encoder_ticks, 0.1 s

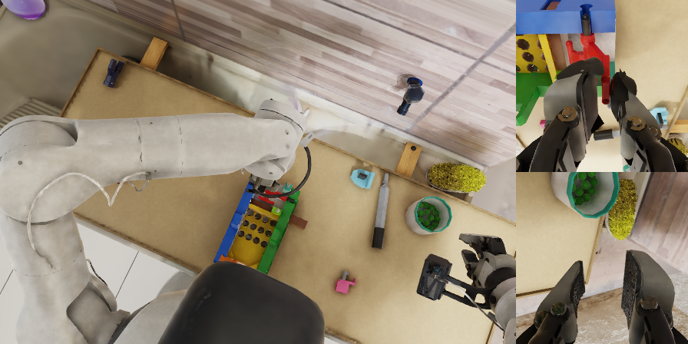R joints -68 56 76 -120 -50 -36 -17, 388 -329 208, 50 26 -82, 79 25 56, 30. L joints 122 74 -143 -97 146 32 65, 369 58 150, 0 1 -100, 100 -1 -1, 6. Camera 189 1 1060, 19 8 -98, 40 -91 0
1278,2689,2912,683,1484,1634,1858,30,3442,2888,421,944,3711,2417,2788,6

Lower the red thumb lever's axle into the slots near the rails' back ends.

1278,2689,2912,683,1484,1634,1858,30,3444,2887,422,941,3715,2415,2784,5
